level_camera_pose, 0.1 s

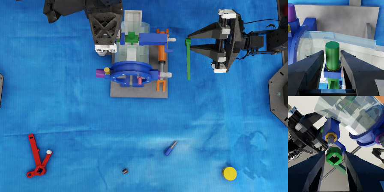R 136 657 279, -100 3 1, 1 68 -73, 19. L -61 646 284, 4 99 -13, 3 13 99, 15. Camera 809, 2 98 21, 100 -2 0
R534664320400503501501568427019 L485661321504599487503513599015

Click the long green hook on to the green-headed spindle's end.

R531664321400501502499569427000 L485661321504599487503513599000
